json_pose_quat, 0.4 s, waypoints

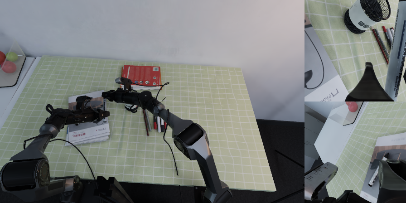R 390 208 201, 27 91 -32, 49 -42 -77, 14. L 313 208 152, 52 -58 -63, -23 -80 55, 40. Camera -98 -43 910, 55 3 -83, 8 -100 2
{"right": {"position": [0.390, 0.208, 0.201], "rotation": [0.522, -0.802, -0.138, -0.257], "gripper": 0.014}, "left": {"position": [0.313, 0.208, 0.152], "rotation": [0.314, 0.902, -0.024, 0.296], "gripper": 0.040}}

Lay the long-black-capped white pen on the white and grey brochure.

{"right": {"position": [0.390, 0.208, 0.198], "rotation": [0.521, -0.802, -0.138, -0.257], "gripper": 0.000}, "left": {"position": [0.314, 0.204, 0.152], "rotation": [0.319, 0.900, -0.032, 0.294], "gripper": 0.000}}
